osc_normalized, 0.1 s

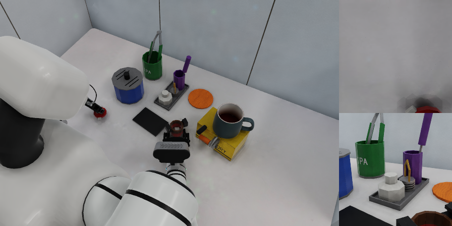R 392 -54 18, 83 45 -33, 48 -88 0, 47. L 326 229 38, 40 -6 -91, 15 99 0, 20. Camera -61 -293 835, 51 30 -81, 51 -86 0

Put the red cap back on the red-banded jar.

[0.000, 0.000, 0.000, 0.000, 0.000, 0.000, 0.98, 0.000, 0.001, 0.035, 0.000, 0.000, 0.000, 1.00]
